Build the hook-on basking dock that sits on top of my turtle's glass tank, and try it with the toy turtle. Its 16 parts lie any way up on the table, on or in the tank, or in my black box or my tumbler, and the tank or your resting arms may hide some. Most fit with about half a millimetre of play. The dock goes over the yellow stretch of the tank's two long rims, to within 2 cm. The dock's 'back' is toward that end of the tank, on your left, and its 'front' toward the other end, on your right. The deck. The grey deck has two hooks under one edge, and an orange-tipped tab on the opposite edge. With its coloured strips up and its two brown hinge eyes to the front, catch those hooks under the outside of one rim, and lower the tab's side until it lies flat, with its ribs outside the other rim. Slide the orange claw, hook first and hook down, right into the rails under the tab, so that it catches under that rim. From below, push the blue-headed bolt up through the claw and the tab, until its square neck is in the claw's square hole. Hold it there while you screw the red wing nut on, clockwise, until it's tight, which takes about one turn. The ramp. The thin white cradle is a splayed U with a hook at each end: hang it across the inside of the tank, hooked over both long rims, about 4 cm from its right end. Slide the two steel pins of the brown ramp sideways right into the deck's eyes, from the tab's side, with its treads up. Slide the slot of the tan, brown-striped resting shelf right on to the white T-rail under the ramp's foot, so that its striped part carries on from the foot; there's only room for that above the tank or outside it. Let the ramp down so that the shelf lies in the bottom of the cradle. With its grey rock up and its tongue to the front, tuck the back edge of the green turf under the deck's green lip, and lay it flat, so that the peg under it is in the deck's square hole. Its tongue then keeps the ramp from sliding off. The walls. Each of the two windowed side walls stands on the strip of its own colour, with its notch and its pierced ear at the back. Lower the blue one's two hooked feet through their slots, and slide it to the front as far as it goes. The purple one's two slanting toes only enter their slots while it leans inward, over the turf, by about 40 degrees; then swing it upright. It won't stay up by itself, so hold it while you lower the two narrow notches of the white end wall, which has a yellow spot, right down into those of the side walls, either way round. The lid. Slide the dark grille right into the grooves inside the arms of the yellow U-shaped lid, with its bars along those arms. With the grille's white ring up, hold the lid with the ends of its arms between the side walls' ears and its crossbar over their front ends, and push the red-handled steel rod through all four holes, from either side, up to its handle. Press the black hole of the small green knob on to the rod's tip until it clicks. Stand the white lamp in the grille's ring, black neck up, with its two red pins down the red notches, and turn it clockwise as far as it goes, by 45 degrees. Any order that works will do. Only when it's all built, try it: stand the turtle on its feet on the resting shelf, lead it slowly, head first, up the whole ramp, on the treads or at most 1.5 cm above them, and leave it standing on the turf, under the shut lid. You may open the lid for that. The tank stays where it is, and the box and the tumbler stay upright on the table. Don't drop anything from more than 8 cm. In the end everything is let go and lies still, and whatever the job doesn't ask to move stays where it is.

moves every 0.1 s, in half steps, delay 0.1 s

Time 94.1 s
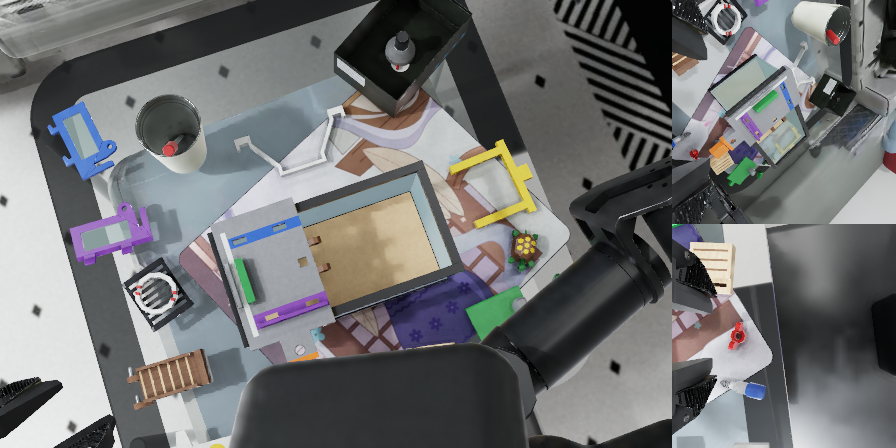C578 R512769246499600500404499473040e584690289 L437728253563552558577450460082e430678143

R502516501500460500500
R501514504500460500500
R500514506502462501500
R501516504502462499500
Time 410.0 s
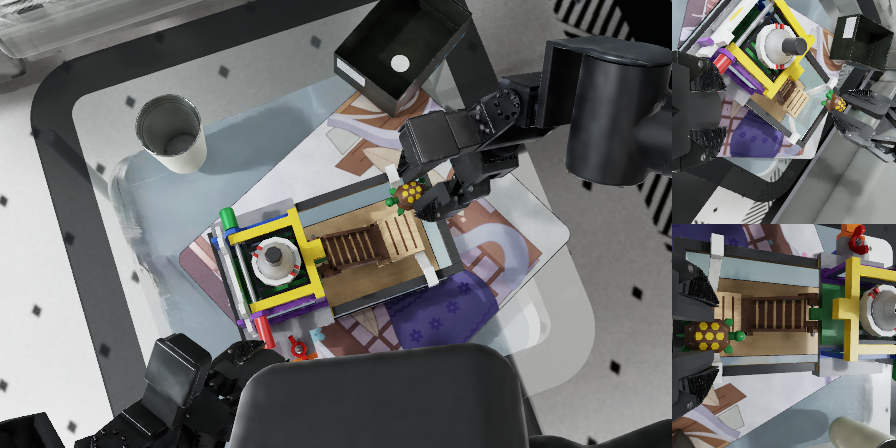C578 R523753312456589485467499594026e619661287 L487735263553572545579478442000e387652194

L544514521500510508500
L545516524500510506500e516522594
L551522534501510511500
L561524533499512510500
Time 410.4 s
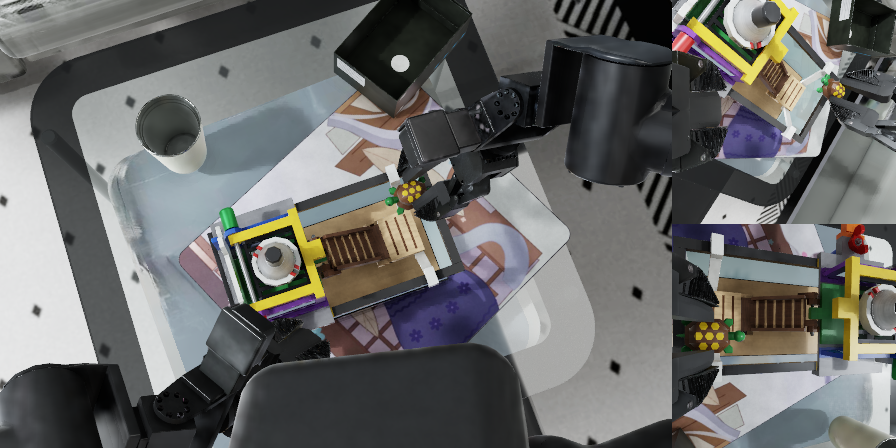C578 R523753312456589485467499594026e619661287 L497739269550576542576484437000e390658215

L544516521500508506500
L543516525502508509500
L552524528499510510500
L565522536499512510500
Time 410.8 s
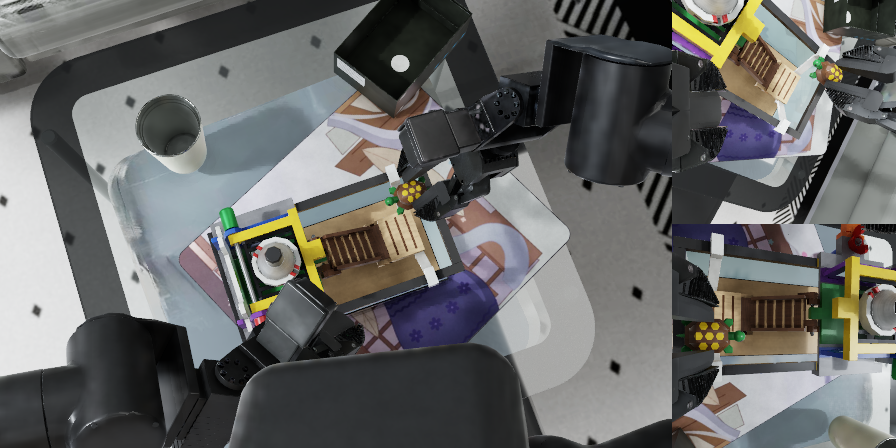C578 R523753313456589485467499594026e619661287 L507744274548579538573488432000e398663233

L543516525500506508500
L543514525500508506500
L552522530499510510500
L563522535501510511500
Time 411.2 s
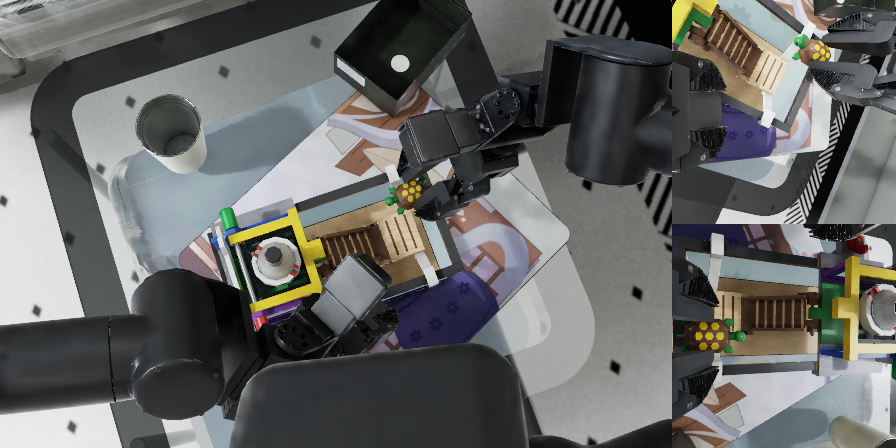C578 R523753313456589485467499594026e619661287 L516748279544583535569493428000e409666247

L545514526502508507500
L541516523500506506500
L543522525499508510500
L547518526500508508500
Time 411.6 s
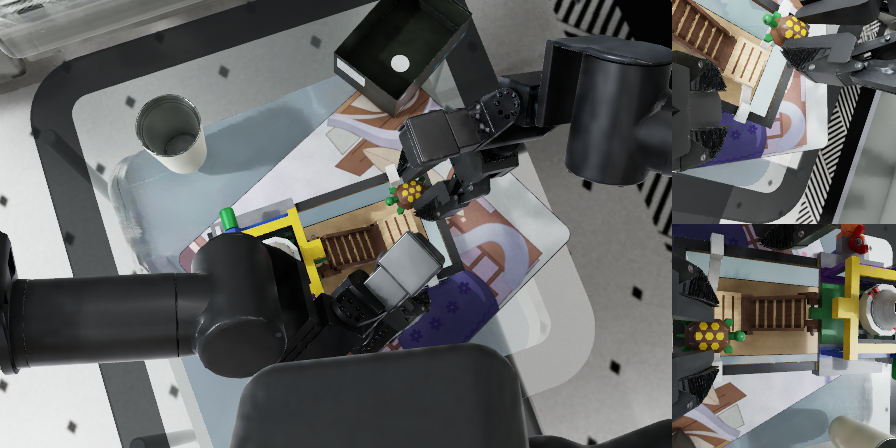C578 R523753313456589485467499594026e619661287 L526752285541585532565497424000e421667256

L536516521500506506500
L525510516
L515514506
L508520502
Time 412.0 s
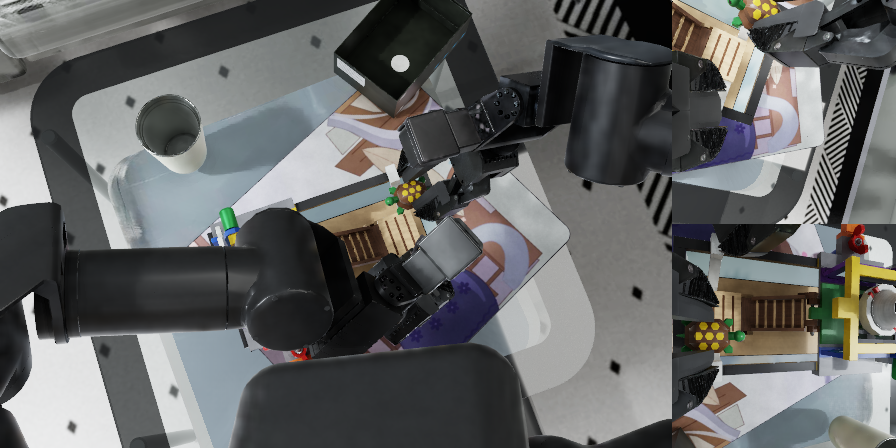C578 R523753313456589485467499594026e619661287 L531755288540586532564499423000e429668261

L504522499499502502500
L502520499
L504516499e506520493
L502514499e503522490
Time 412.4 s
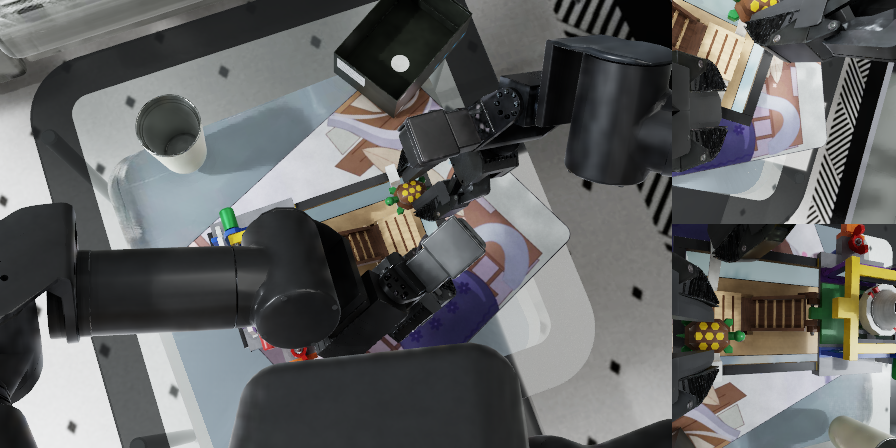C578 R523753313456589485467499594026e619661287 L531759288539587531563500422000e430670261

L502510499
L499510502
L499510502
L500508500
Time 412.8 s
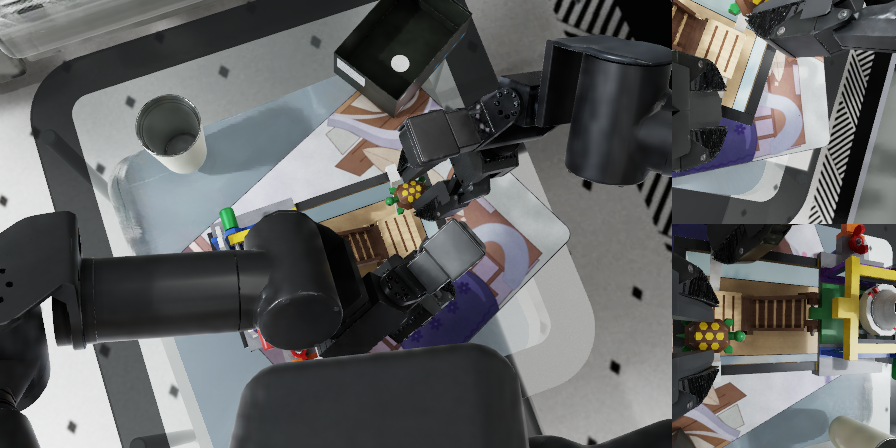C578 R523753313456589485467499594026e619661287 L532760288539586531563499422000e431672260

L499506498
L499506498
L499506498
L497506497
L497506497
L497506497
L497506497
L497506497
L497506497
L497506497
L497506497
L497506497
L499498498
L501490498
L501466498
L504444501
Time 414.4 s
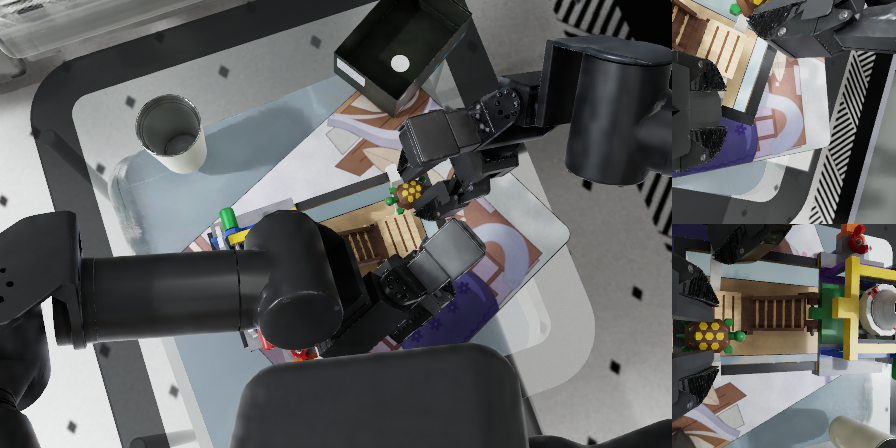C578 R523753313456589485467499594026e619661287 L531759288539587531563499422000e430670261

L502418507505510504540
L496402505506520508540
L495420509510528509535e503442526
L493450510513534512516e508452521
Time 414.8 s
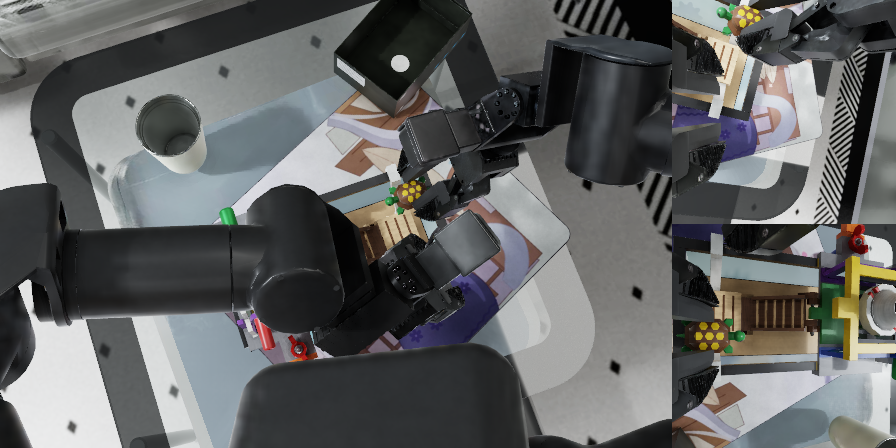C578 R523753313456589485467499594026e619661287 L530743288538588529553505415036e430661265

L490476505513534514506
L491482508513534514500
L488492507512534516500
L486496504512536516500
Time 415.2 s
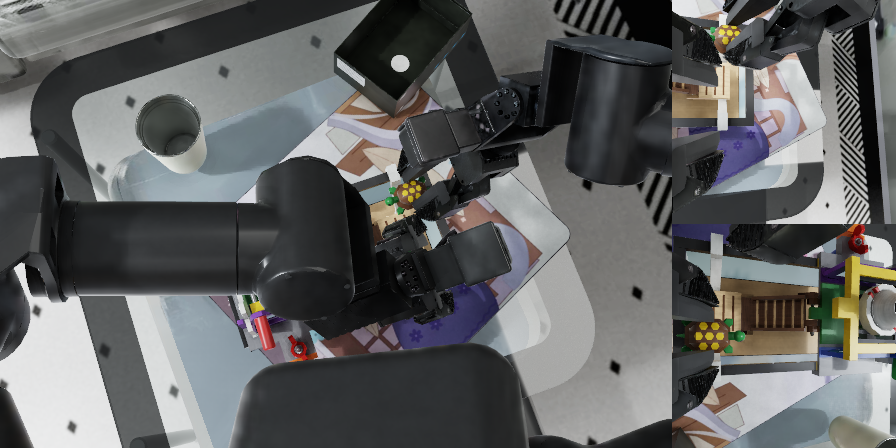C578 R523753313456589485467499594026e619661287 L528740289535590527529516406041e432653268

L487498502510536515500
L486498504510536515500e510474507
L486498504512536516500e508478507
L489496503511534514500
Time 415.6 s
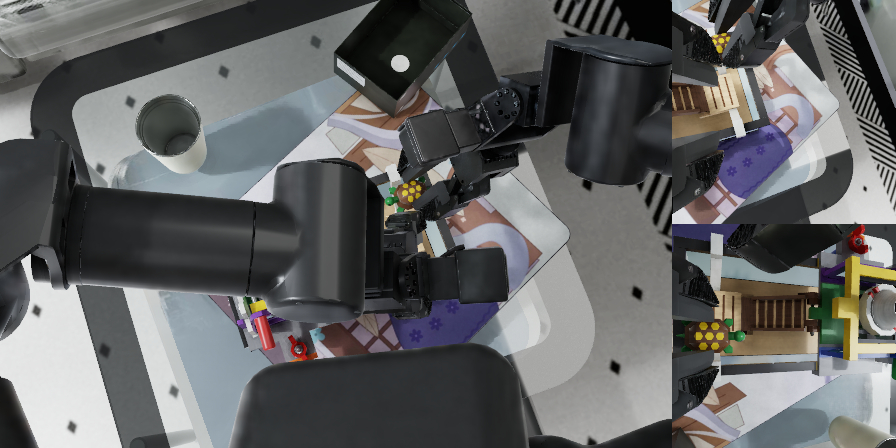C578 R523753313456589485467499594026e619661287 L525740290532592524501525403041e435645270

L487496502509536513500
L484498504511536514500
L484498504511536514500e505466504
L485500502509536513500e504470501
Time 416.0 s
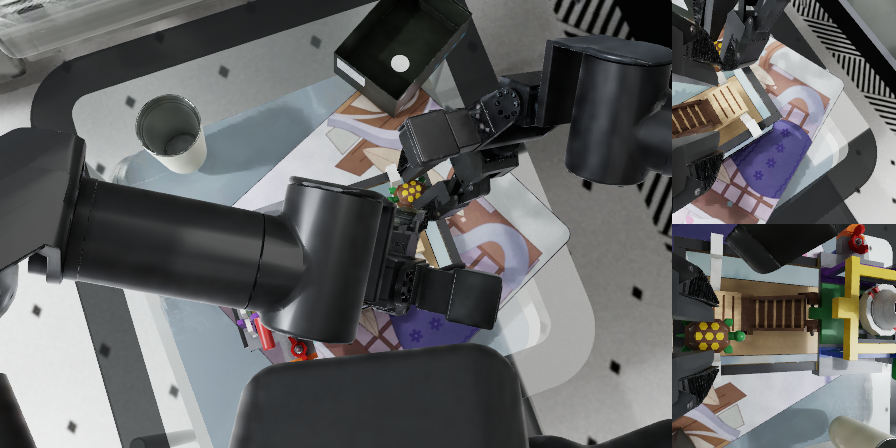C578 R523753313456589485467499594026e619661287 L522740290529593522474530408041e436637271

L487500502509536513500
L485500502508536515500
L485500502509538513500e502470499
L482500503507538512500e495480496
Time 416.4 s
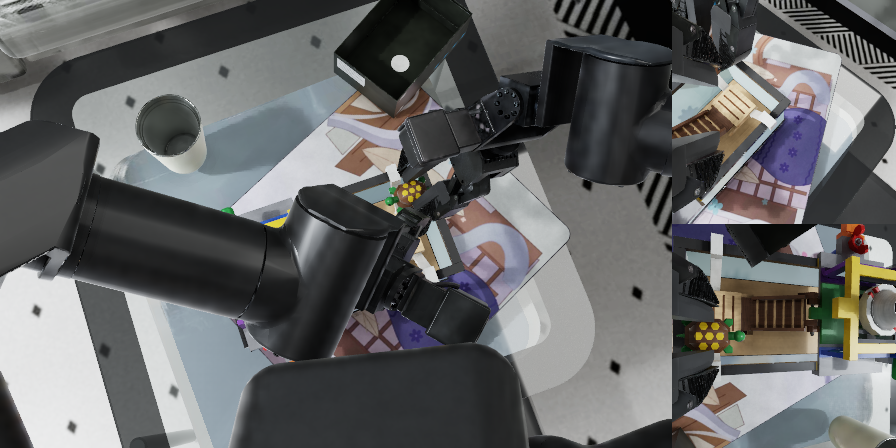C578 R523753313456589485467499594026e619661287 L520740291526594520448531421041e438630271

L483500501505536512500
L484498504507536512500
L484500506507536512500e495482496
L482500505507536512500e487494494
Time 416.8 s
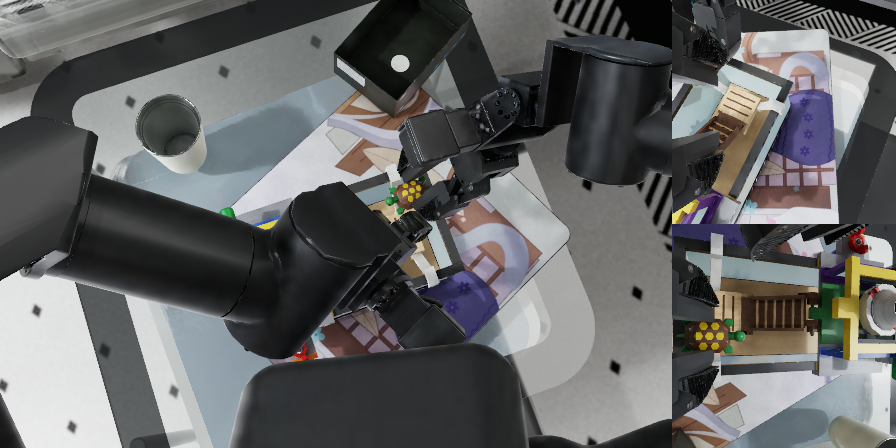C578 R523753313456589485467499594026e619661287 L517739291523596517426528439041e438625271

L484502504505536510500
L484502504505536510500
L483500508505536510500e489496495
L484500504505536512500e481508494
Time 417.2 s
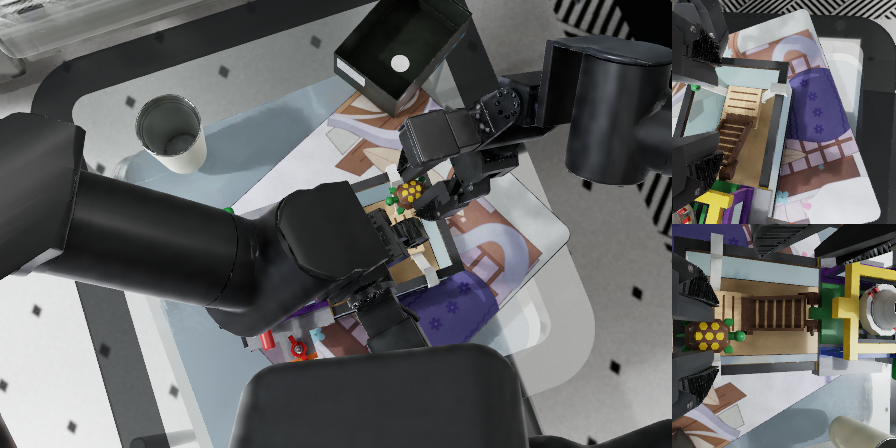C578 R523753313456589485467499594026e619661287 L513740291520597515410524463041e437622270

L486500504504536509500
L489500503504538509500
L483500508504536509500e488504497
L484500504504536509500e482516497
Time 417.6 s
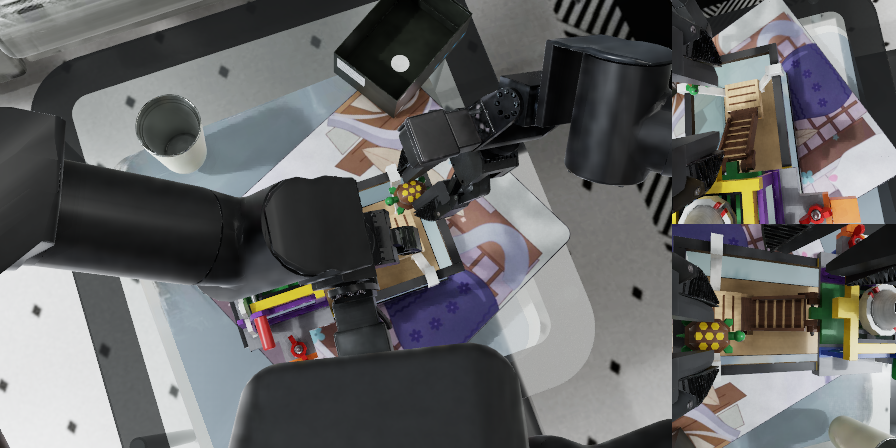C578 R523753313456589485467499594026e619661287 L510740291516598512402517490041e436622269

L488498505502536507500
L491496504502538507500
L487498509504538507500e496510501
L486500506504538509500e491522502
